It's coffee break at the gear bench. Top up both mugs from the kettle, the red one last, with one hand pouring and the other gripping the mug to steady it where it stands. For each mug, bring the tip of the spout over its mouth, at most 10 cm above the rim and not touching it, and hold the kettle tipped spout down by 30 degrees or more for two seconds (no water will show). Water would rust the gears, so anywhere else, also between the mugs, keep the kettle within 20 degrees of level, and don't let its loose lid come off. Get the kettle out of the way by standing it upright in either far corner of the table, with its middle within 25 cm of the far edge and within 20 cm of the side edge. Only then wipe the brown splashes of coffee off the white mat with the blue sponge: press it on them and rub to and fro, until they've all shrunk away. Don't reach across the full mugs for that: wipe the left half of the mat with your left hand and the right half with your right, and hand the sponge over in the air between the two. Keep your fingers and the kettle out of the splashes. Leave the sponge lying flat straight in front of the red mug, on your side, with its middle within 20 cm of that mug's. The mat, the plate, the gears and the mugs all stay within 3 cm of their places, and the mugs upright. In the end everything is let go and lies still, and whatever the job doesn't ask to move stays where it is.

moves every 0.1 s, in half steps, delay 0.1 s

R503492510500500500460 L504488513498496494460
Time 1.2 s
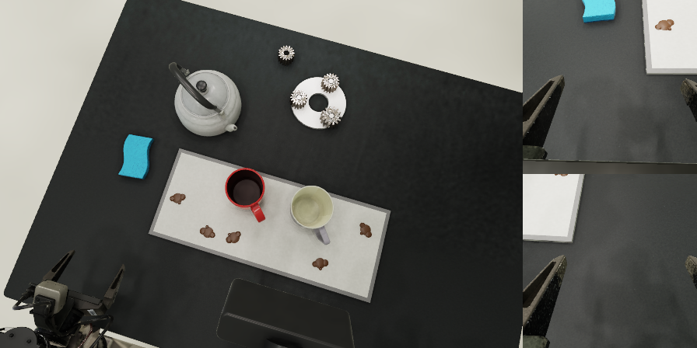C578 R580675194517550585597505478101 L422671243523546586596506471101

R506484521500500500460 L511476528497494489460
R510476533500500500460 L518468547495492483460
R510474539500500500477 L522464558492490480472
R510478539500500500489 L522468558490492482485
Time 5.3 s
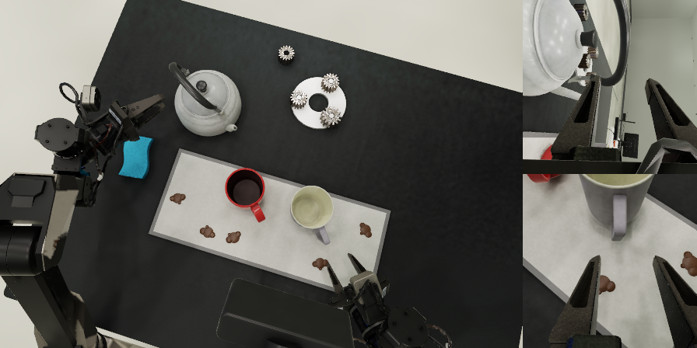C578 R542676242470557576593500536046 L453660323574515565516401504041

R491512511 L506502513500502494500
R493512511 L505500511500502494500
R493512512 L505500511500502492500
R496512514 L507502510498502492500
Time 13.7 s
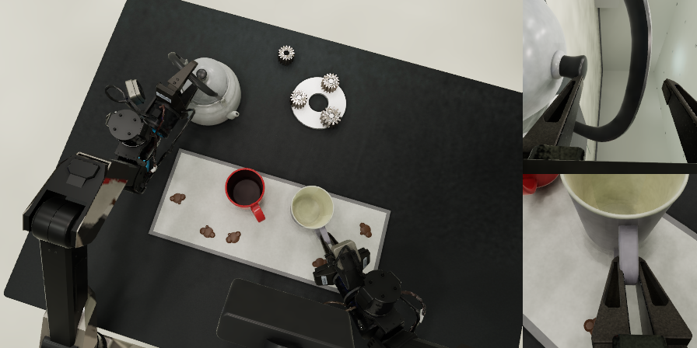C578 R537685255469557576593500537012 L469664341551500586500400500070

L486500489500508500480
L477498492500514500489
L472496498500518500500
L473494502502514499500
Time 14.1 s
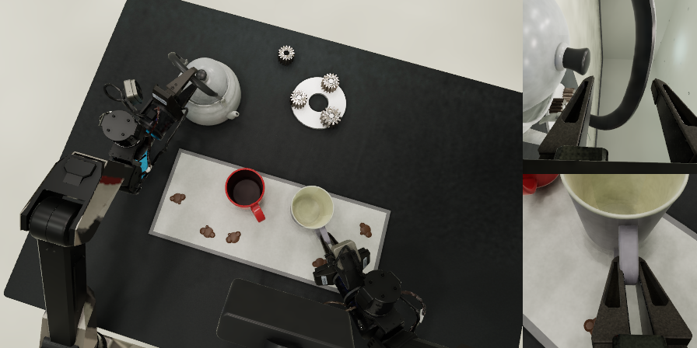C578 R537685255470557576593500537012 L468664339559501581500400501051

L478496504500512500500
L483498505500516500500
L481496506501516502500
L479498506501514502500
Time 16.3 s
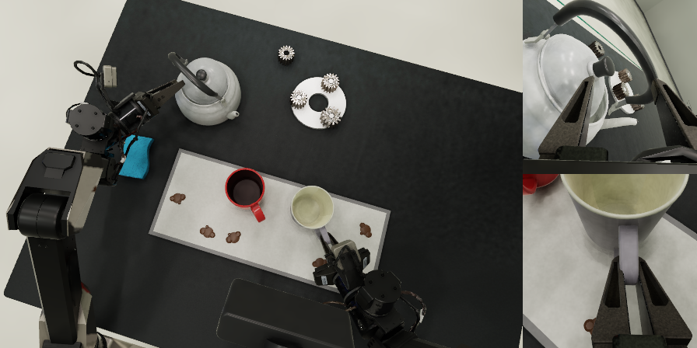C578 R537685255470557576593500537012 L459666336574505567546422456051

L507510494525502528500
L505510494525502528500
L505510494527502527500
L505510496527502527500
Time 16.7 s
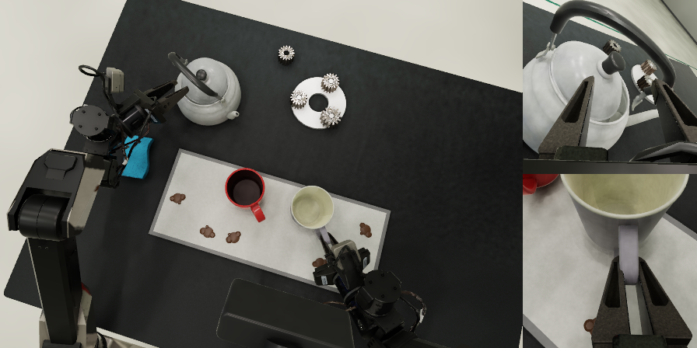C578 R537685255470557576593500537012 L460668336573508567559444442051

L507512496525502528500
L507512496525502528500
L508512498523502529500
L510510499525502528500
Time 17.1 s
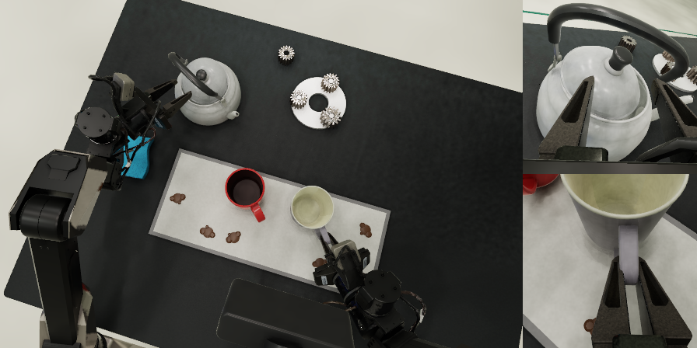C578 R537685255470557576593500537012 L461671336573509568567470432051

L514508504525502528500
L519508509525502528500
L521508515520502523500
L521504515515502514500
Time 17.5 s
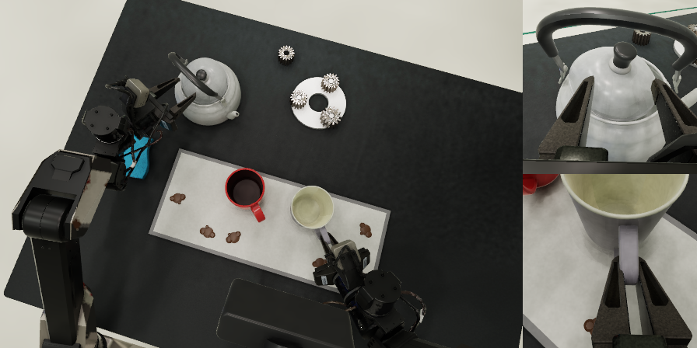C578 R537685255470557576593500537012 L463672337571512569570497429051

L516506512507500508500
L513508509504500507500
L513506509506502507500
L514504511507502508500
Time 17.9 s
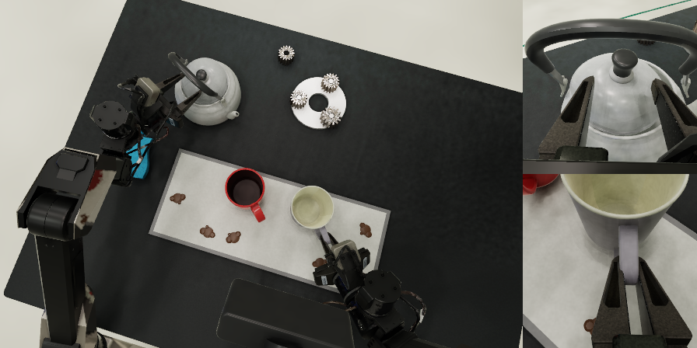C578 R537685255470557576593500537012 L466673339571512570569507428051

L512506511507500508500
L514504511507500508500
L511504507504500505500
L507504504
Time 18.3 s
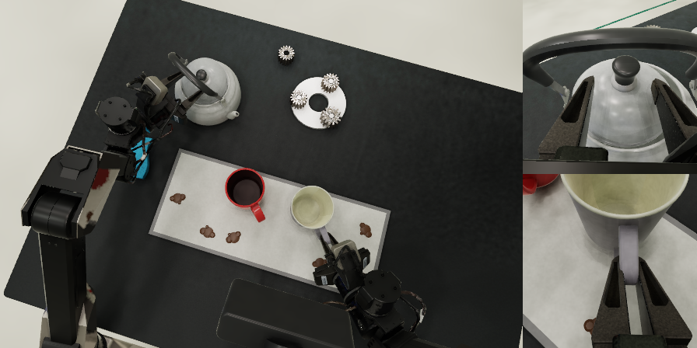C578 R537685255470557576593500537012 L468673341570512570569515429051

L502504501
L502504499
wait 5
L504502505
L509502508499500502500
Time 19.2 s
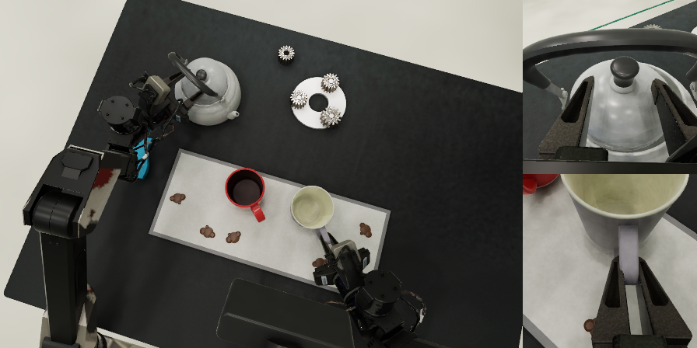C578 R537685255470557576593500537012 L468673342570512570569515429051

L515504514496500501500
L520502517496502501500
L514502512
L511502509498500501500
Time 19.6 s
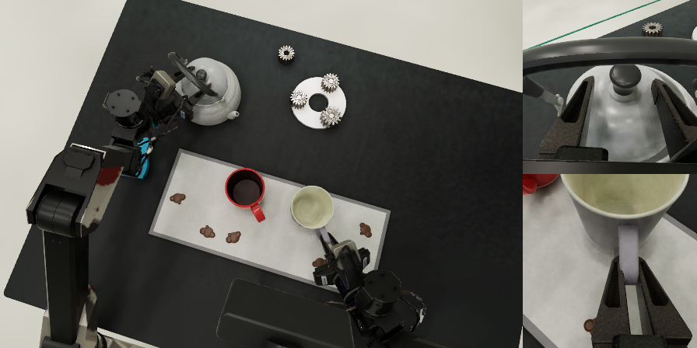C578 R537685255470557576593500537012 L471674344570515570568514428051

L509502508
L508500506498500501464
L503498503500500500464
L501498502500500500478
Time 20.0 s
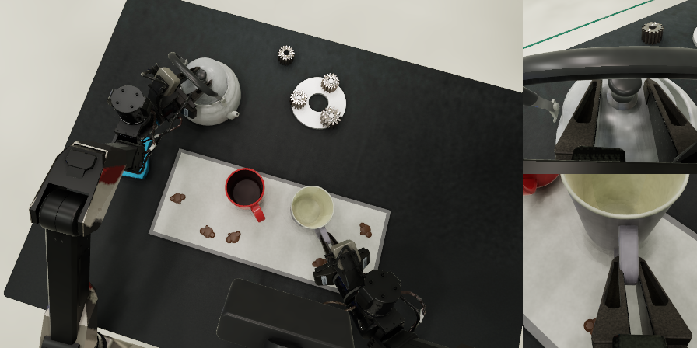C578 R537685255470557576593500537012 L472675345570516570568513428031

L500498500500500500493
L500498500502500499492
L500498500502500499492
L501494502494500500490
L499490504485500500490
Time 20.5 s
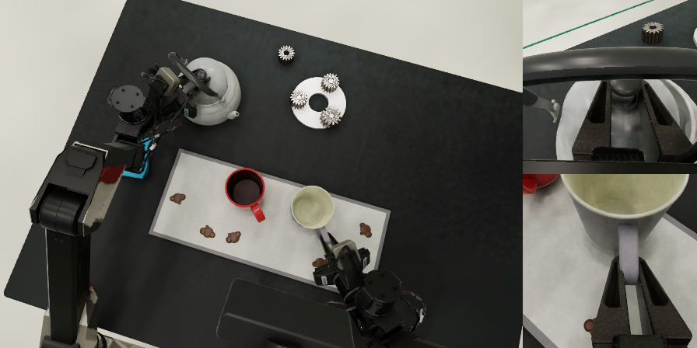C578 R537685255470557576593500537012 L472675345570517570568513428024

L500488506481500499490
L500484506483500499490
L501488502487500498490
L500490500491500498490
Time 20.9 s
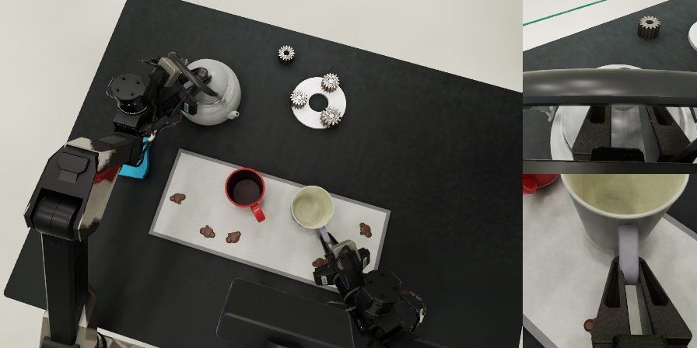C578 R537685255470557576593500537012 L473675346570525567568504427024

L499492498494500500490
L501494498496500499490
L500494500
L500492500
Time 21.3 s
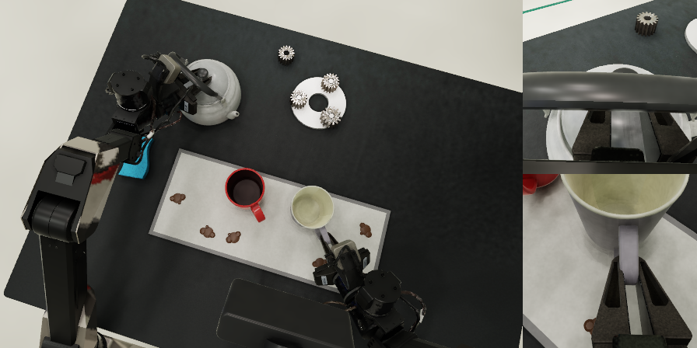C578 R537685255470557576593500537012 L473675346570528566568501427024

L500492500
L500492500
L500492500
L500494500
L500496500
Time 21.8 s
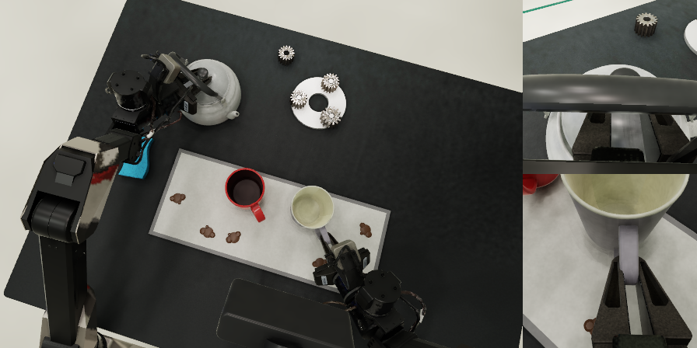C578 R537685255470557576593500537012 L473674346570528566568500427024

hold
hold
L497502503497500497490
L495504504494500495490
L493508506
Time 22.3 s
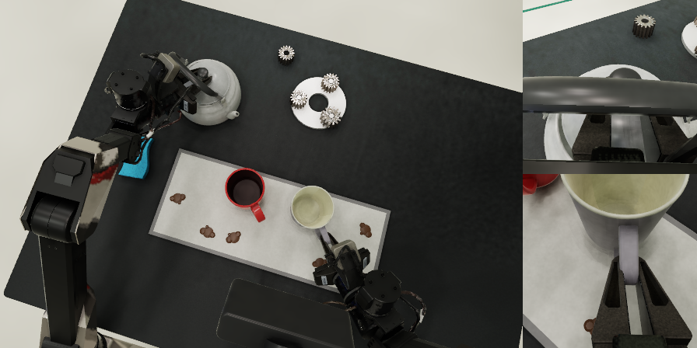C578 R537685255470557576593500537012 L473673346571527565568498427024

L497514503
L498514501498500501518
L498512501498500501518
L498506501498500501513
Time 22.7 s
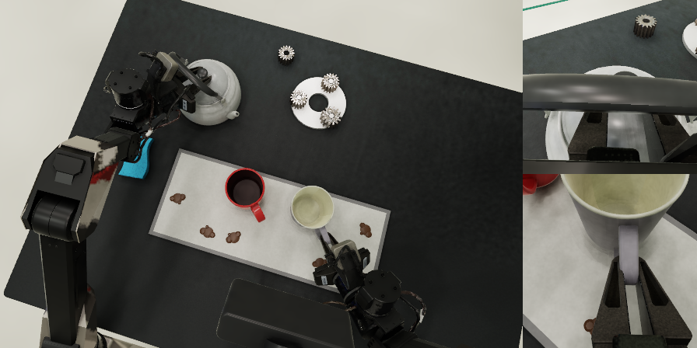C578 R537685255470557576593500537012 L473674346571528565568497427033

L498508501
L498506501
L498508501
L498506501
L492502494
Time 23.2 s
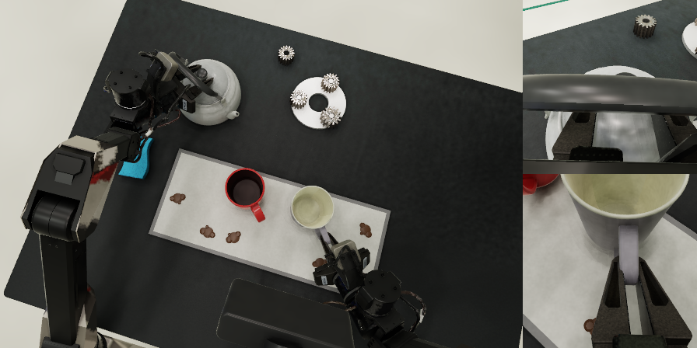C578 R537685255470557576593500537012 L473674346571528565568497427040

L486498488
L488496489
L489490491
L491488490
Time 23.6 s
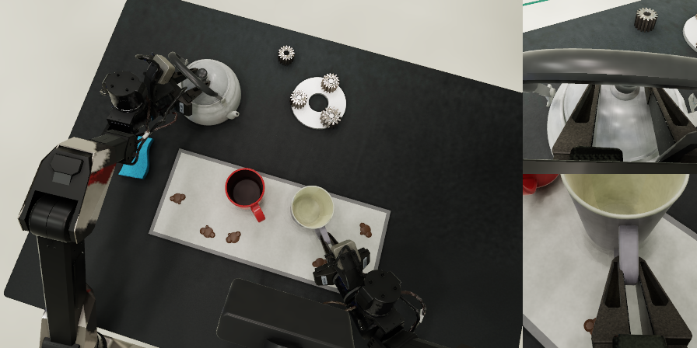C578 R537685255470557576593500537012 L471675345571529564568496427040

L488488489
L490488488
L491488490
L492490494
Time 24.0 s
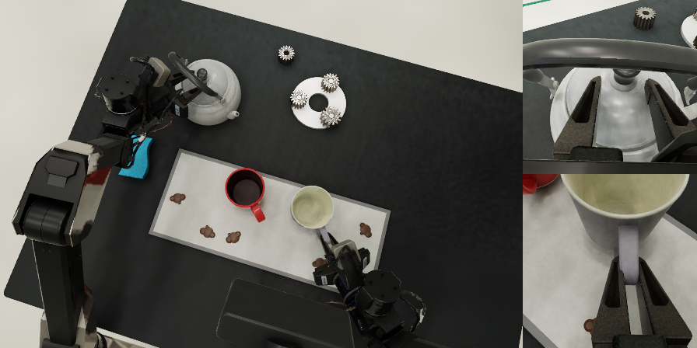C578 R537685255470557576593500537012 L469674343571529564568496427040

L497492497
L499494498
L499494498
L500494500
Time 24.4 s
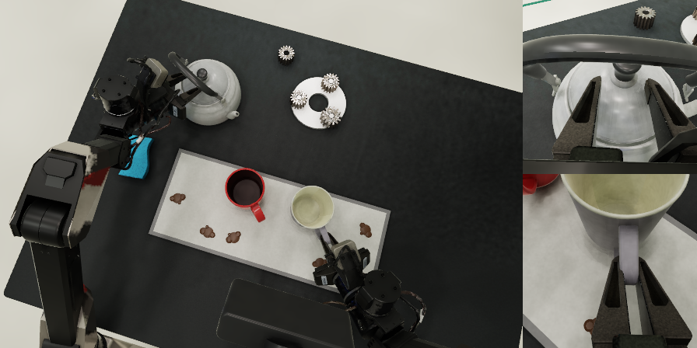C578 R537685255470557576593500537012 L468674342571529565568497427040

L500494500
L502494499
L502496499
hold
hold
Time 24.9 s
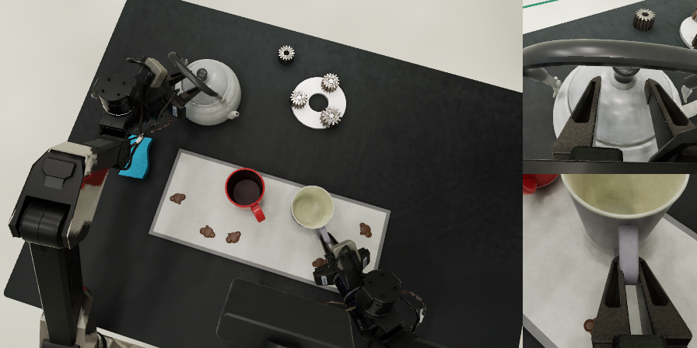C578 R537685255470557576593500537012 L468673342571528565568497427040

hold
L494498495496498493500
L489496491490498488500
L480494483484496480500
L475490480480494475500
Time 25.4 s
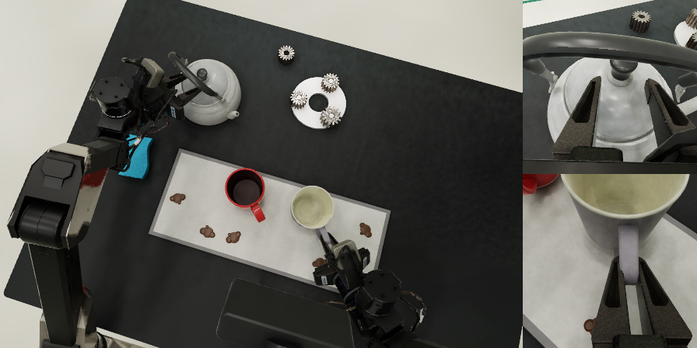C578 R537685255470557576593500537012 L467673341572527564568488428040

L473490481477494473500
L476490482477494473500
L479490487477494473500
L485490492477494473500
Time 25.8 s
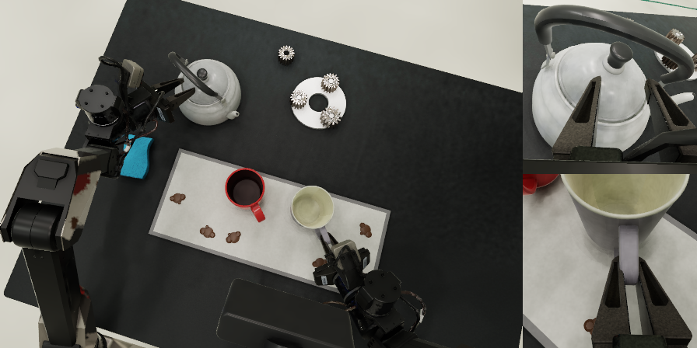C578 R537685255470557576593500537012 L463671337575522563566462435040

L489492497477494473500
L491494497477494471500
L491496498477494471500
L492500500477494473500
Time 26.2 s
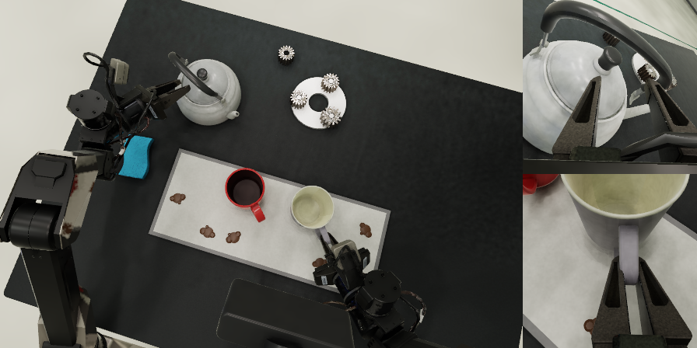C578 R537685255470557576593500537012 L462667336576517562558439446040

L492500502477494473500
L492498500475494472500
L492500502475494472500
L494500502477494473500
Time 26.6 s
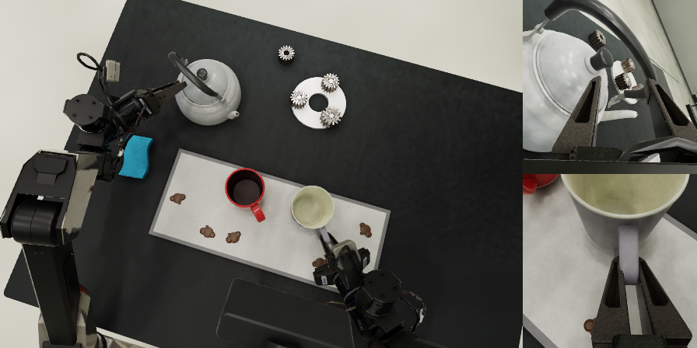C578 R537685255470557576593500537012 L461665336577512563545420460040

L494500502477494473500
L494500502475494472500
L493498504475492472500
L495498504475492474500
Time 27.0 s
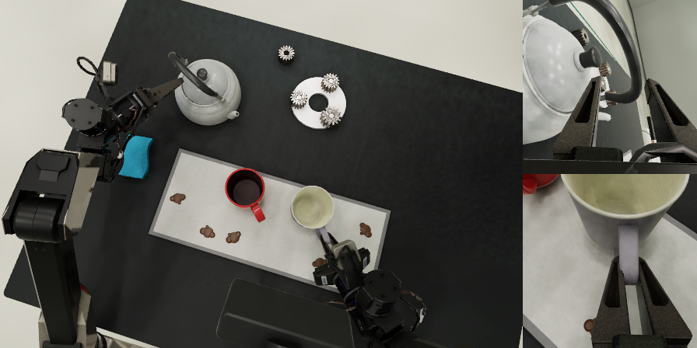C578 R537685255470557576593500537012 L460664336576507564527407477040

L495498504477494473500
L495498504477494471500
L494500502478494475500
L494502502481494479500
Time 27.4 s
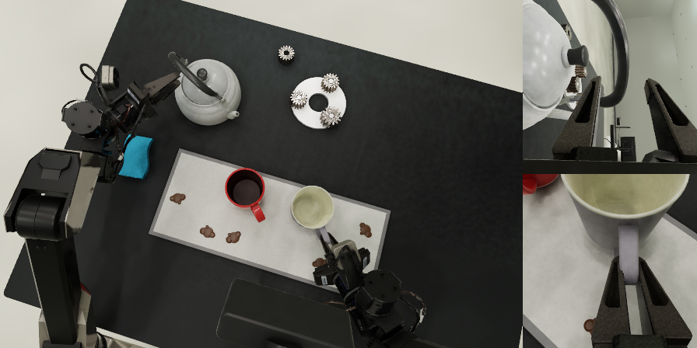C578 R537685255470557576593500537012 L459662336574502567508401494040

L496502501490498488500
L498506501
L499506502
L499506502
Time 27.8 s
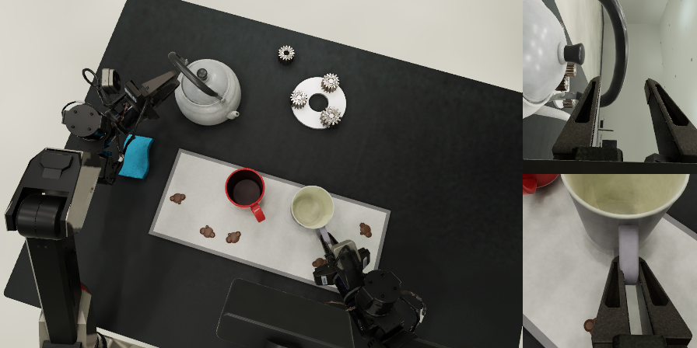C578 R537685255470557576593500537012 L459661336574501568501400500040

L499506502
L498506501
L498504501
hold
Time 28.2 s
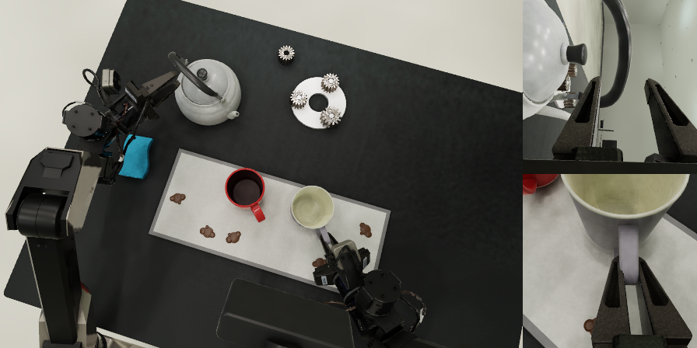C578 R537685255470557576593500537012 L459662336573501568501400501040

hold
L506502505
L512500511
L523500522
L531500528
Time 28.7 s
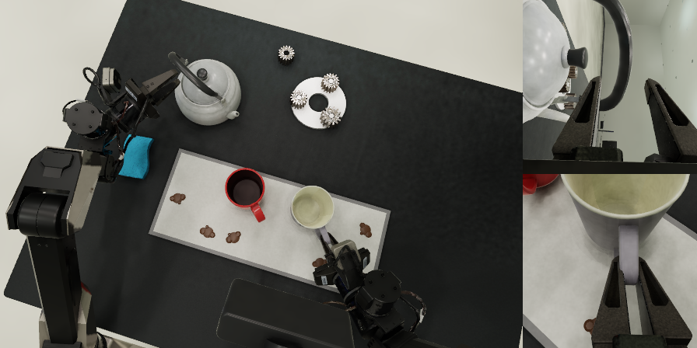C578 R537685255470557576593500537012 L459662338573502568501400501040

L535500527
L530500522501502498500
L522500518
L514502511
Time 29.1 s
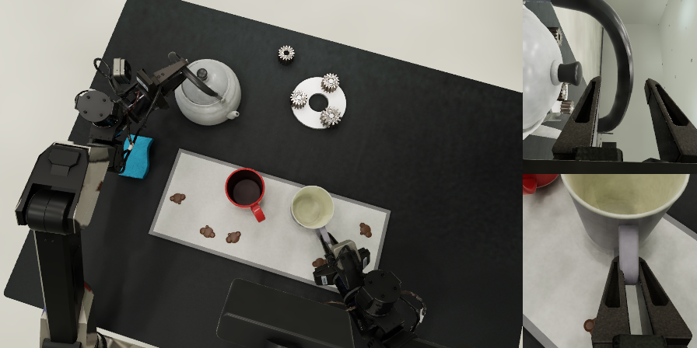C578 R537685255470557576593500537012 L464662343574501568501400500040

L507502504500500500460
L504500501500500500460
L502500501500500500475
L502496499502500499490
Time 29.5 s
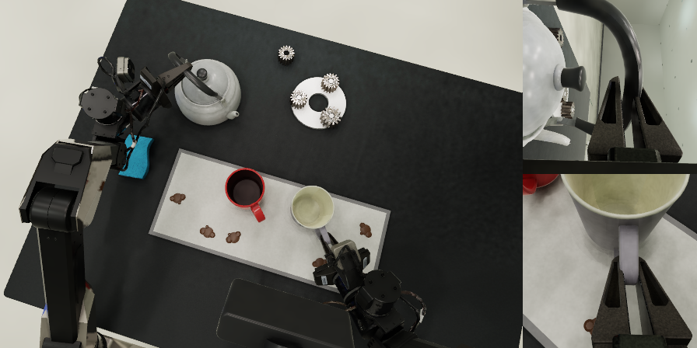C578 R537685255470557576593500537012 L465663344574501568501400501011

L502496499502500499490
L502496499502500499490
L502488499
L502480499
L502474499
L502466499
L502470499
